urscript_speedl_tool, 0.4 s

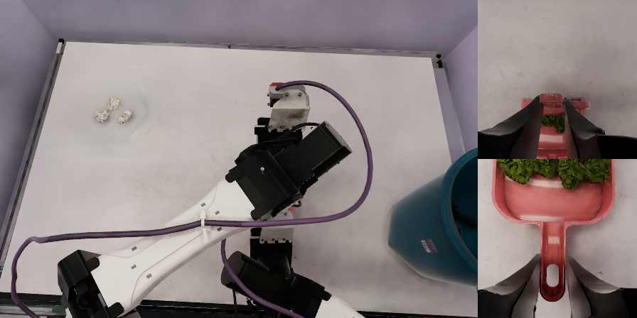R 66 706 52, -1 72 69, 100 0 2, 25. L 72 573 232, 1 64 77, 100 -1 0, 21. Camera 763, 0 94 34, 100 -1 0

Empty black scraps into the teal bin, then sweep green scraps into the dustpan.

speedl(in_tool([0.013, 0.001, -0.023, 0.01, 0.14, -0.01]), a=5) # right
rq_move(255) # right
speedl(in_tool([0.056, 0.004, 0.000, -0.02, 0.13, 0.00]), a=5) # left
rq_move(255) # left
